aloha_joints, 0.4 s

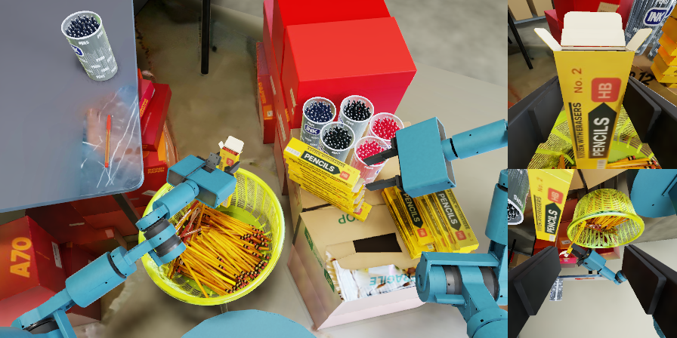R joints 143 -90 89 85 59 -118 -50, 487 -248 747, 1 74 -67, -100 2 0, 54. L joints -97 -90 143 -96 24 45 -37, 587 80 600, 76 -44 -48, -48 -87 4, 50. Camera 61 -13 1507, 49 2 -87, 4 -100 0
[-1.701, -1.568, 2.503, -1.668, 0.417, 0.790, -0.649, 0.69, 2.492, -1.565, 1.552, 1.489, 1.037, -2.067, -0.866, 0.76]

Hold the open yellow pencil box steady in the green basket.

[-1.905, -1.363, 2.672, -1.891, -0.079, 0.861, -0.389, 0.65, 2.486, -1.591, 1.535, 1.500, 1.020, -2.056, -0.846, 1.00]
